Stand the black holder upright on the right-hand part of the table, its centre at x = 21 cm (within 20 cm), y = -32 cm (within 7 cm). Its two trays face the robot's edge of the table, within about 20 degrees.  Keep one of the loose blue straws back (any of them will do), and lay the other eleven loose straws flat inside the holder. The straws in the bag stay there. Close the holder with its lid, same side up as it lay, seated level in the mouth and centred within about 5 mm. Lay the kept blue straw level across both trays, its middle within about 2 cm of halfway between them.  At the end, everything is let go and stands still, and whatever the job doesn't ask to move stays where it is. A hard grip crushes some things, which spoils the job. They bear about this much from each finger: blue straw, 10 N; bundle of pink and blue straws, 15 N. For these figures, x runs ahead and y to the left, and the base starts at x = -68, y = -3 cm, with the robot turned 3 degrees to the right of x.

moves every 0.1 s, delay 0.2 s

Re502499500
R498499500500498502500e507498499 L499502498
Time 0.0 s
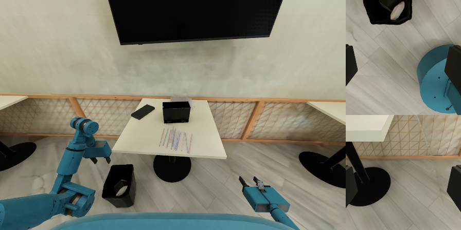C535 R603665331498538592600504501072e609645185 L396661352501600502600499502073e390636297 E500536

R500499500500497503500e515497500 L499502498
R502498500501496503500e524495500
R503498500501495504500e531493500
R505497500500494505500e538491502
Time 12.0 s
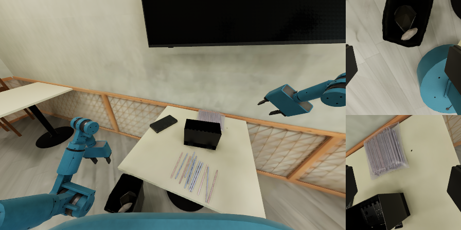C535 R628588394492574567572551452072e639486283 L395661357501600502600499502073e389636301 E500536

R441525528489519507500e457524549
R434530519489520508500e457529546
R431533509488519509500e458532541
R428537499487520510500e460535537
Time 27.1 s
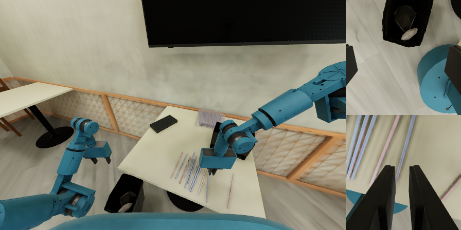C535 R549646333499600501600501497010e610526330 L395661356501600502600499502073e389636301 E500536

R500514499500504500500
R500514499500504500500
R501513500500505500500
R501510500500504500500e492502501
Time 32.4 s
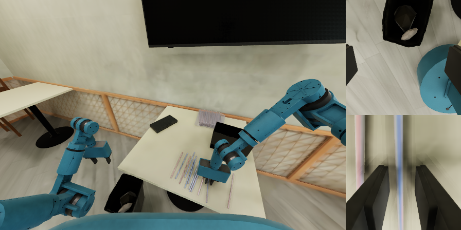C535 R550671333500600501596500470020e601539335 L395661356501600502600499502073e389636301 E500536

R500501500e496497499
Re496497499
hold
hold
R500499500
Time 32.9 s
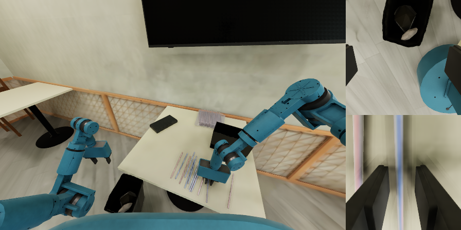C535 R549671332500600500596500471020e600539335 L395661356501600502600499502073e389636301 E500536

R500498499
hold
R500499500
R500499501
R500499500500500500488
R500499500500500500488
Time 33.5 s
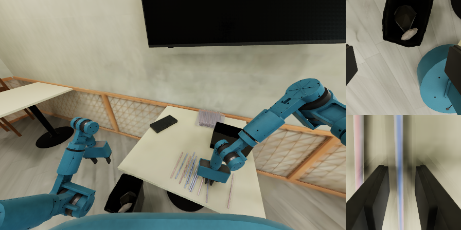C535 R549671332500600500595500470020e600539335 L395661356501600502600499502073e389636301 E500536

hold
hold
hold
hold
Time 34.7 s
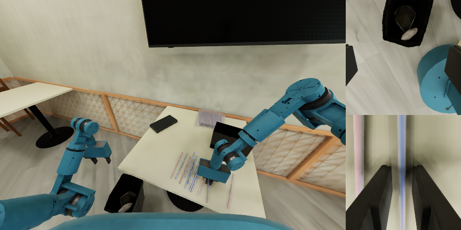C535 R549671332500600500595500470018e600539335 L395661356501600502600499502073e389636301 E500536

hold
hold
R500500500500500500491
R500500500500500500491
hold
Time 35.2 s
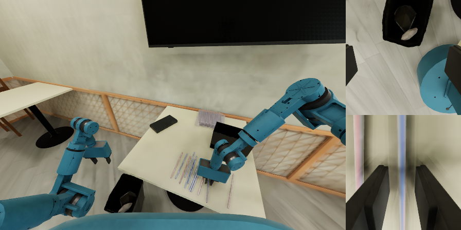C535 R549671332500600500595500470018e600539335 L395661356501600502600499502073e389636301 E500536

hold
hold
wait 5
R500500500500500500495
R500500500500500500495
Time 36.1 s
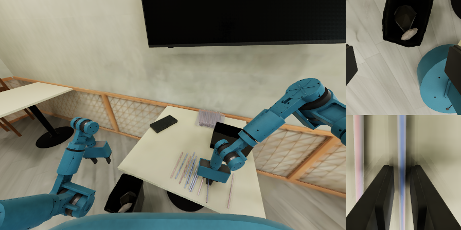C535 R549671332500600500595500470012e600539335 L395661356501600502600499502073e389636301 E500536

hold
hold
hold
hold
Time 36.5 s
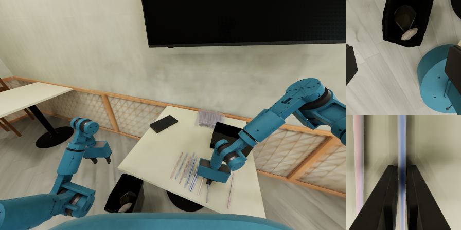C535 R549671332500600500595500470006e600539335 L395661356501600502600499502073e389636301 E500536

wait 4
R500486500
R500473500
R500465501500492500500
R500460501500484500500
R499458501500483501500
R499458501500483501500
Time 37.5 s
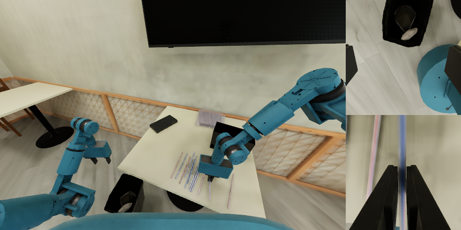C535 R549659332501600500598499480006e602530332 L395661356501600502600499502073e389636301 E500536

R499477501501491500500
R499495501
hold
hold
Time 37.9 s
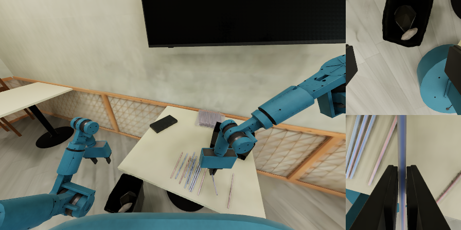C535 R549646332500600501600500498006e607522329 L395661356501600502600499502073e389636301 E500536

hold
R505503502501499498500e498501501
R518512506503494493500e489502502
R533522512506488486500e478504503
R545526519510483480500e467507503
R552523526512478476500e460509502
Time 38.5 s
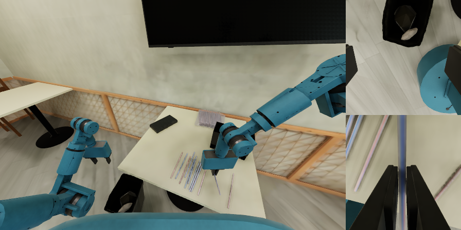C535 R555650334508600505600492505006e603522329 L395661356501600502600499502073e389636301 E500536

R553516534513473473500e456511500
R548507541514470473500e454512498
R539499544513470474500e455512495
R527492544512470476500e458513494
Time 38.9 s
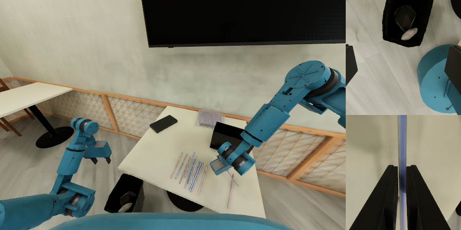C535 R578658348537587532582453533006e587526329 L395661356501600502600499502073e389636301 E500536

R514487540511471479500e463511493
R506486533508476483500e469510492
R501489524505482488500e478507494
R499493513503489493500e487505496
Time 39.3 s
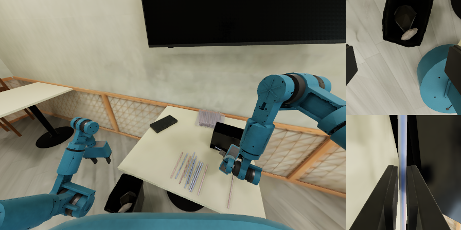C535 R588655365542566562545425549006e571531327 L395661356501600502600499502073e389636301 E500536

R499498504501496497500e494503499
hold
hold
hold
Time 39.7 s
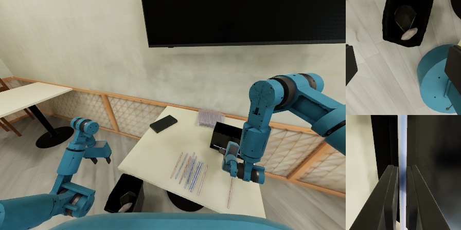C535 R588652372538558572527418551006e565533326 L395661356501600502600499502073e389636301 E500536

hold
R502504504
R504509507
R505510507e522514512
R504510507e526514514
R505512506
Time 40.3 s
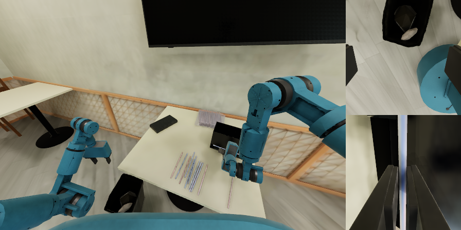C535 R588654374537557573526418551006e566536327 L395661356501600502600499502073e389636301 E500536

R504510506
R503507504
R501507501e514510506
R500504500500500500508e514508506
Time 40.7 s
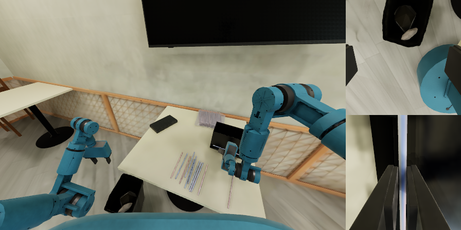C535 R589658377537557573526418551006e572540330 L395661356501600502600499502073e389636301 E500536

R501502499500501501508
hold
hold
hold
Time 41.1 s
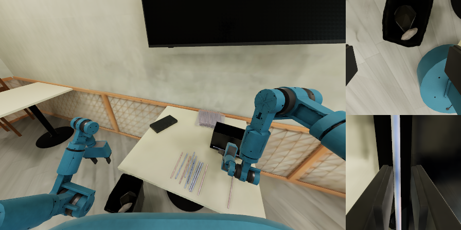C535 R590660377538558573526418551013e576543332 L395661356501600502600499502073e389636301 E500536

hold
R495486490497500501500
R490472480494500503500
R489464482492500505506
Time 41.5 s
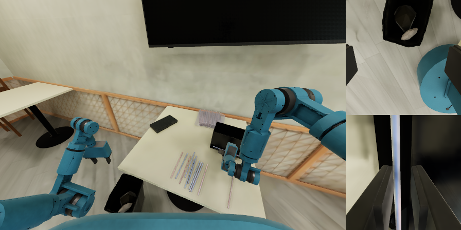C535 R589659376537558572527419552013e576540331 L395661356501600502600499502073e389636301 E500536

R491462484491500505506
R492460486491500505505
R491461486490500506500e523444473
R495476493495501504500
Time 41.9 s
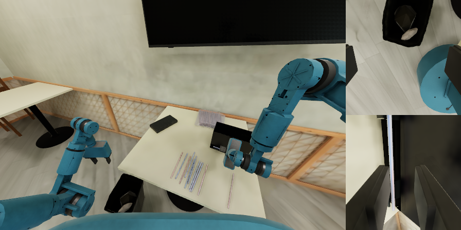C535 R585645367533570563531429563020e581520325 L395661356501600502600499502073e389636301 E500536

R499492501
hold
hold
hold
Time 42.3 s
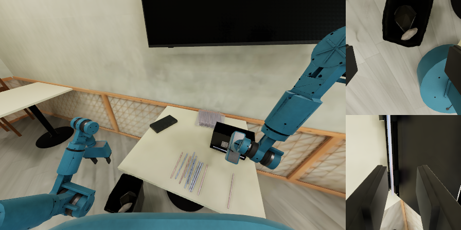C535 R584637364530576558535435567022e586508319 L395661356501600502600499502073e389636301 E500536

R501502498500501501500e502501501
R502508493499506505500e507504503
R502516486497513511500e513506506
R502522480496519515500e518509508
R503526475496524517500e522512510
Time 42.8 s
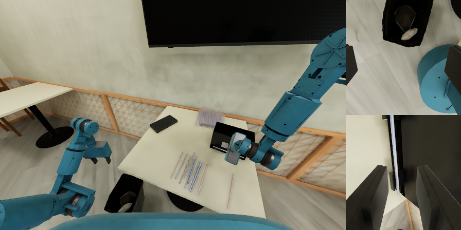C535 R584638363530577557540436566022e587509320 L395661356501600502600499502073e389636301 E500536

R502528471495528519500e525514510
R500529468493531520500e528516510
R498528466493534519500e531518509
R496526465493536518500e531519509
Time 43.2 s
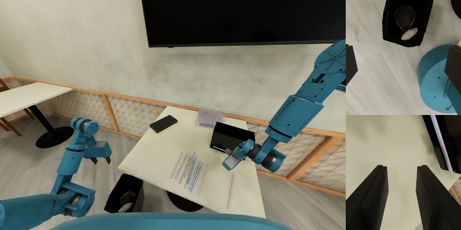C535 R584651351524589538580460543022e598514324 L395661356501600502600499502073e389636301 E500536

R494523465492536517500e530518506
R493520468491534515500e529518505
R492516472492532513500e527517503
R493512476493529510500e524515502
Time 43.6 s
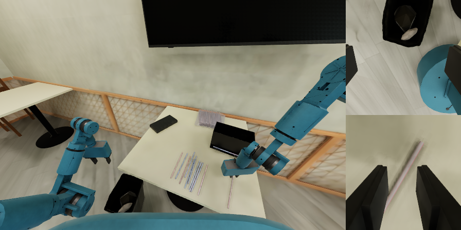C535 R582662336513598516599488495022e610522328 L395661356501600502600499502073e389636301 E500536

R494509481493524508500e519512501
R495506486495518506500e514509500
R497503493498510503500e508506500
R499501498499503501500e503502500
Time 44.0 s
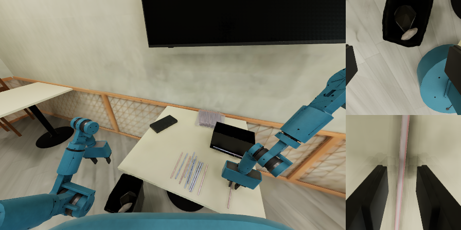C535 R579667326502600502590499456022e619528328 L395661356501600502600499502073e389636301 E500536

hold
hold
hold
hold
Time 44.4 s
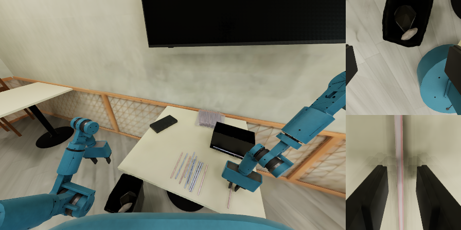C535 R578667324500600501587500450022e621529329 L395661356501600502600499502073e389636301 E500536

R500501500
R500502500
R499502500
R499502500
hold
R500501500e492496500
R499502501e491496501
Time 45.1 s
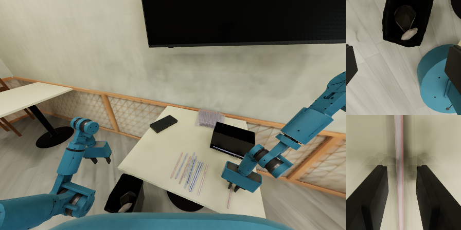C535 R578668324500600500587500450022e621530329 L395661356501600502600499502073e389636301 E500536

R500502501
R500502500
hold
R500501500
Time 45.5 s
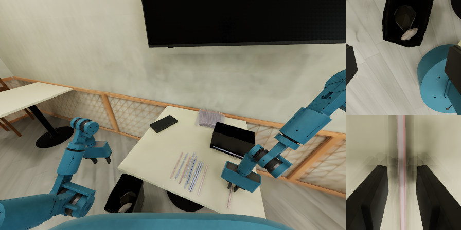C535 R578669325500600501587501450022e619529329 L395661356501600502600499502073e389636301 E500536

R500502500
R500502500e494499501
R500502500e493498501
R500502501
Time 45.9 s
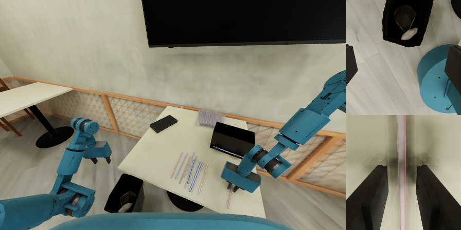C535 R578670324500600500587501450022e619530329 L395661356501600502600499502073e389636301 E500536

hold
R500501500
hold
R500501500
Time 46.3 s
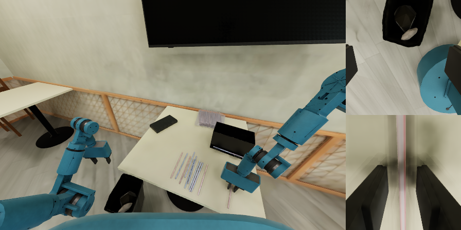C535 R578670325500600501587500450022e618530330 L395661356501600502600499502073e389636301 E500536

hold
R500501500e493497500
R500501500e492497500
R500500500
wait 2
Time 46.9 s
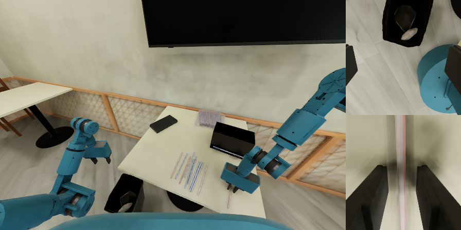C535 R578671324500600500586500450022e616530330 L395661356501600502600499502073e389636301 E500536

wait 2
R500499500
R500499500500500500489
R500500500500500500489
R500500500500500500495
hold
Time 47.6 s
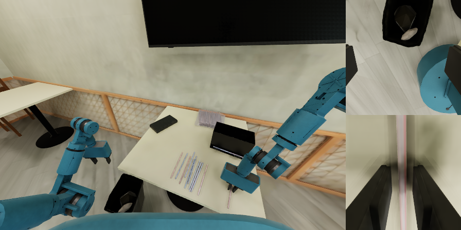C535 R578671324500600500586500450016e616529330 L395661356501600502600499502073e389636301 E500536

hold
hold
R500500500500500500495
R500500500500500500495
hold
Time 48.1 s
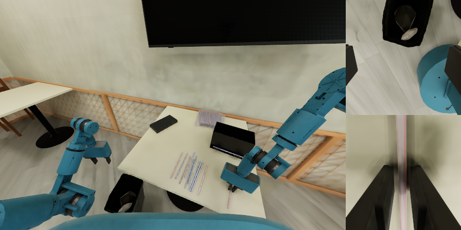C535 R578671324500600500586500450012e616529330 L395661356501600502600499502073e389636301 E500536

hold
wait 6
R500485500
R500471500
R504460514500508500500
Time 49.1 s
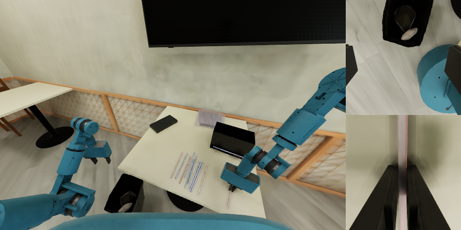C535 R578671324500600500586500450006e616529330 L395661356501600502600499502073e389636301 E500536

R508454527500517500500
R508451532502519500500
R507451531501518500500e530476478
R507452530500518501500
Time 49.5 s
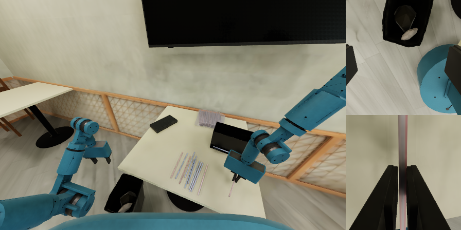C535 R580653331500600499577499437006e614511321 L395661356501600502600499502073e389636301 E500536

R507452530501519501500
R506452530501519501500
R507452530501518501500
R504473517501510500500
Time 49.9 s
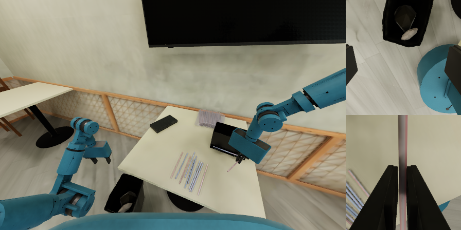C535 R584632343500600500556499417006e626503313 L395661356501600502600499502073e389636301 E500536

R500494504
hold
hold
hold
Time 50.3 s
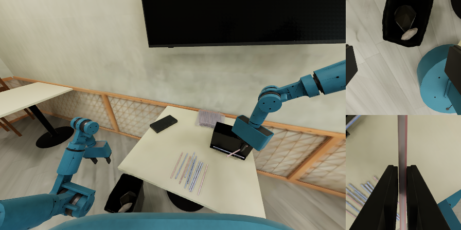C535 R586622350500600501545501411006e629500309 L395661356501600502600499502073e389636301 E500536

R500499505500502500500e501503502
R500498518501506500500e501508507
R500498534502513500500e500514512
R501498545503519500500e499520517
R503498550502523501500e499524519
R508500551501527501500e499528521
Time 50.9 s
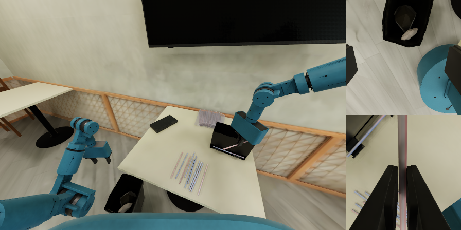C535 R586621360501600503531502405006e629505313 L395661356501600502600499502073e389636301 E500536

R513502549501530501500e499530520
R515505541499530502500e499531519
R518507533498528501500e499530517
R518509524498524501500e500526513
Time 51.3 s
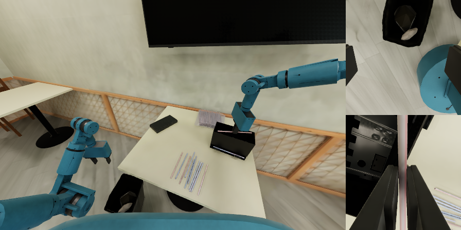C535 R591621382501600504488504401006e629516321 L395661356501600502600499502073e389636301 E500536

R515508516498519501500e500520509
R509505509498511501500e499512506
R502503502499504501500e499505502
hold
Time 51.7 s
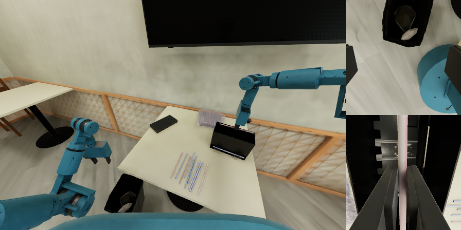C535 R598624392501600501456501410006e628526326 L395661356501600502600499502073e389636301 E500536

hold
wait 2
R500525501e499513505
R499573500e498538514
R499581495e498543514
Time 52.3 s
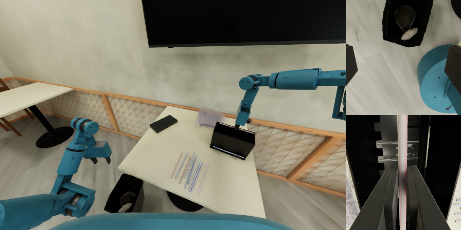C535 R598626392500600501454501411006e628528327 L395661356501600502600499502073e389636301 E500536

R500541493e499522506
R500508497
hold
hold
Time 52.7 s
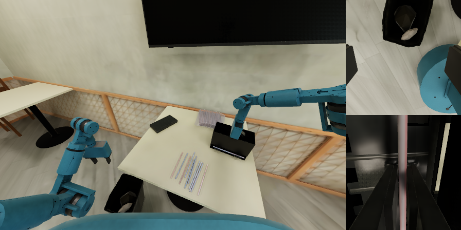C535 R598649391500600500454500411006e628540331 L395661356501600502600499502073e389636301 E500536

hold
R500500500500500500512
R500500500500500500512
hold
hold
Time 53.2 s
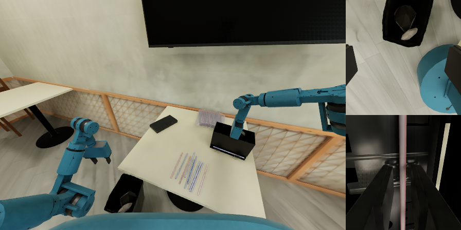C535 R598649391500600500454500411015e628540331 L395661356501600502600499502073e389636301 E500536

hold
hold
R498477499500494500500
R497455497500489500500
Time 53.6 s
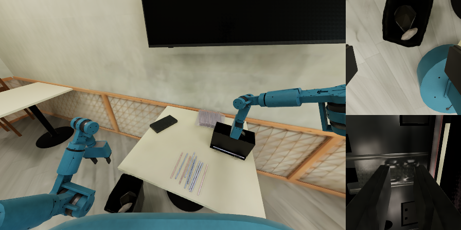C535 R598649391500600500454500411017e628539331 L395661356501600502600499502073e389636301 E500536

R493449496501488500500
R490450494501488500500e495464489
R483454486500488500519e491463488
R477458481500488500519
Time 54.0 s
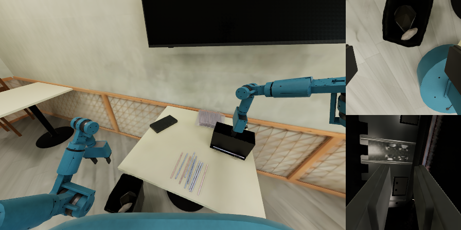C535 R596634390501600500466500406017e629531328 L395661356501600502600499502073e389636301 E500536

R474460479501488500523
R474461479501488500516
R473460478500487500520
R473461478500488500515e485468484
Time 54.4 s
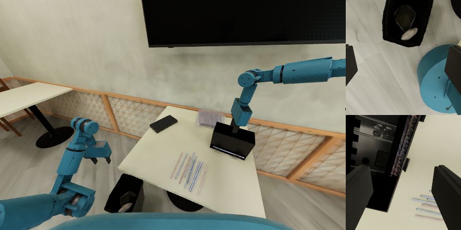C535 R586614381500600500486500401050e626516322 L395661356501600502600499502073e389636301 E500536

R485478489501494500505e488479489
R498494499
hold
hold
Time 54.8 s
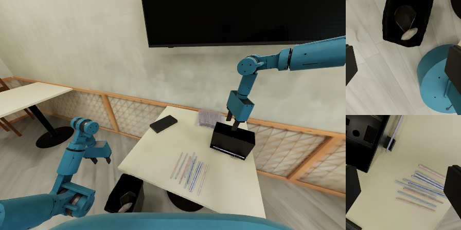C535 R577601374500600501500501400067e622506317 L395661356501600502600499502073e389636301 E500536

hold
R497510500500496499500e496504504
R487536501501486495500e484514514
R474567497502474492500e470526523
R458590484502463493500e461536528
R447600465499456495500e455543528
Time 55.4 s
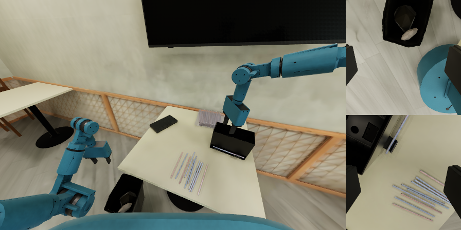C535 R574612375505600503514503401067e617511321 L395661356501600502600499502073e389636301 E500536

R440598444496454499500e453547524
R441585431494457503500e458544517
R453563431492465505500e466536511
R472536452494479504500e480522505
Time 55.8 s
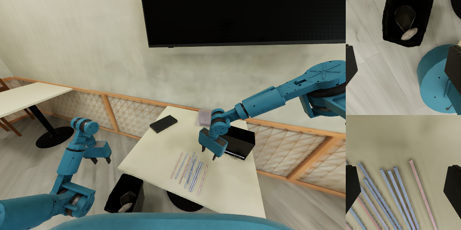C535 R550653358505600507572501431067e600528331 L395661356501600502600499502073e389636301 E500536

R491513481498493501500e492509502
R499502496
hold
hold
